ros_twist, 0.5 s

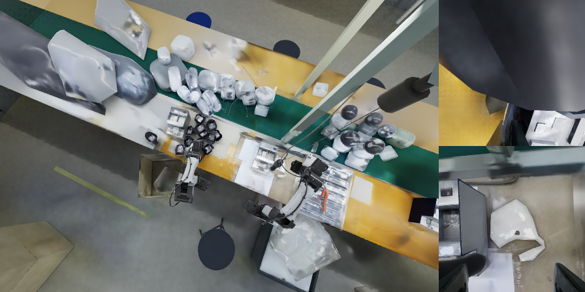R 333 -295 288, 47 13 -88, 2 -99 -13, 60. L 207 291 43, 36 -8 -93, 92 -15 37, 4. Camera -29 76 1343, 25 10 -96, 42 -91 2

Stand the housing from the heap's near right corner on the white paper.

right_twist: {linear: {x: 0.000, y: 0.000, z: 0.000}, angular: {x: 0.00, y: 0.00, z: 0.00}}
right_gripper: {position: 0.060}
left_twist: {linear: {x: -0.019, y: -0.203, z: 0.070}, angular: {x: -0.01, y: -0.02, z: -0.39}}
left_gripper: {position: 0.000}
